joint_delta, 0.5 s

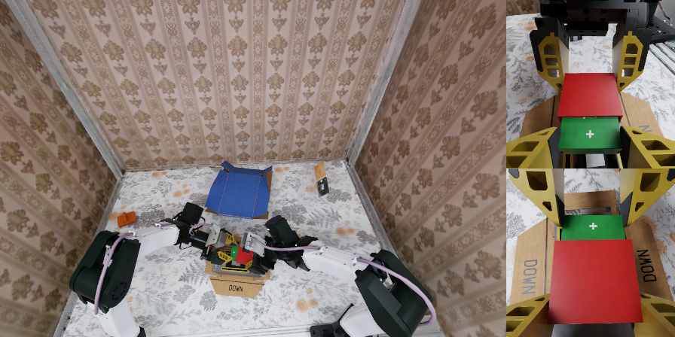R joints 36 84 39 -6 -26 -30, 239 -43 89, 19 69 -70, 97 -26 1, 54. L joints -24 106 57 -22 65 69, 258 28 104, -24 -89 -40, -97 26 0, 47. Camera -89 -35 896, 67 -4 -74, -7 -100 -1

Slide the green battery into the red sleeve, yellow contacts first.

R503498501493509505458 L478492491543475450455
